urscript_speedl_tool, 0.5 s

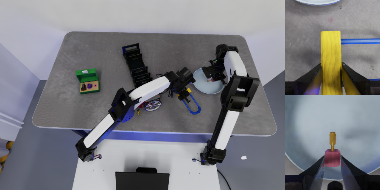R 426 792 521, 16 99 4, -24 0 97, 21. L 223 793 418, 43 89 16, 44 -5 -90, 26. Camera 852, -1 89 46, 100 1 0

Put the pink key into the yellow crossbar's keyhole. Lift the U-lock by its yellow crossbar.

speedl(in_tool([-0.001, 0.001, -0.001, 0.00, 0.00, 0.00]), a=5) # right
rq_move(255) # right
speedl(in_tool([-0.002, -0.013, -0.099, -0.36, -0.02, -1.05]), a=5) # left
rq_move(255) # left
